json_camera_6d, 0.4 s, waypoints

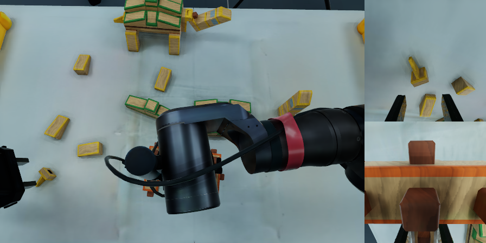R 2 117 515, -1 29 96, 12 -95 29, 31. L -364 120 524, 15 13 98, -40 -90 18, 47. Camera 623, 1 -29 -96
{"right": {"position": [0.002, 0.117, 0.515], "rotation": [-0.993, -0.116, 0.026, 0.118, -0.949, 0.291], "gripper": 0.031}, "left": {"position": [-0.364, 0.120, 0.524], "rotation": [-0.904, 0.421, 0.080, -0.403, -0.898, 0.176], "gripper": 0.047}}

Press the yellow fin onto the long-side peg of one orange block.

{"right": {"position": [0.002, 0.115, 0.515], "rotation": [-0.993, -0.111, 0.027, 0.115, -0.951, 0.286], "gripper": 0.000}, "left": {"position": [-0.371, 0.146, 0.540], "rotation": [-0.676, 0.735, 0.044, -0.717, -0.671, 0.191], "gripper": 0.048}}
